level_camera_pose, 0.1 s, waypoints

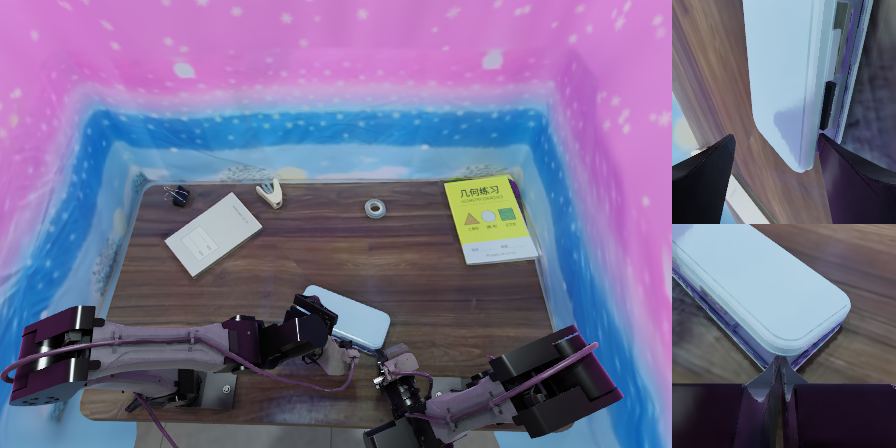R 82 861 169, -38 22 90, 92 -2 39, 0. L -58 822 244, 49 72 49, -27 66 -70, 62. Camera 891, -1 87 49, 100 1 0
R520715292462522590592498539000 L485706311549572549473566430062

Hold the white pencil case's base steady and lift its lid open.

R521717292463523590592495539000 L485706311549572549473566430061
